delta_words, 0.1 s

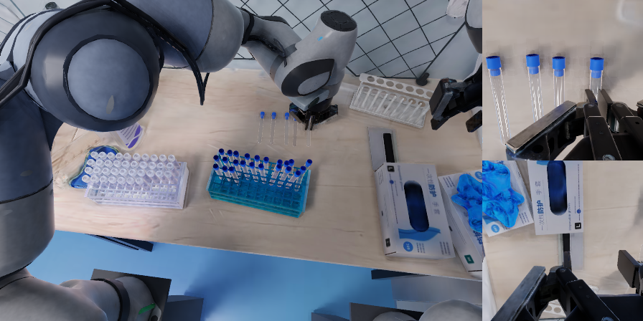R 342 420 261, 0 100 0, -99 0 11, 54. L 160 699 443, 0 100 -2, 99 0 -11, 10. Camera 718, -5 90 43, 100 6 0

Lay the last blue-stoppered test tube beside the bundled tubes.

R right 0 L left 1 down 2 away 1 tipaway 1 cw 1 close 10
